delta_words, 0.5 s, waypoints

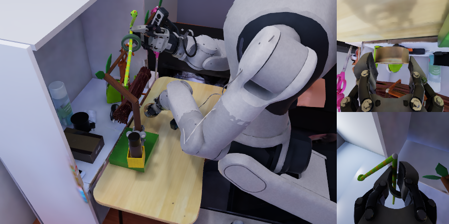R -113 459 847, -91 -40 -10, -41 91 10, 9. L -74 891 954, -42 76 49, -66 11 -74, 65. Camera 957, 0 69 73, 100 0 0

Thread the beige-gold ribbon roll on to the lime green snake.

R right 9 down 3 away 10 tipleft 1 close 9 L right 29 up 54 near 44 tipaway 15 cw 3 tipleft 1 close 41
